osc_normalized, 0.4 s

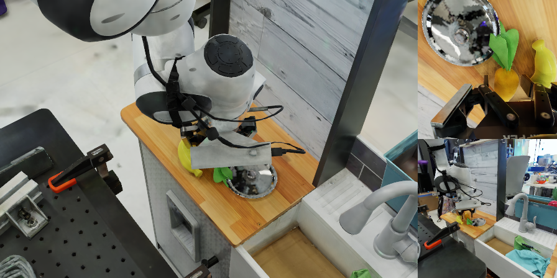R 569 149 17, 13 25 -96, -88 48 1, 55. Camera 193 -365 853, 35 50 -79, 82 -57 0

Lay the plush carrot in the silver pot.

[0.000, -0.001, 0.004, 0.000, 0.000, 0.000, -0.31]
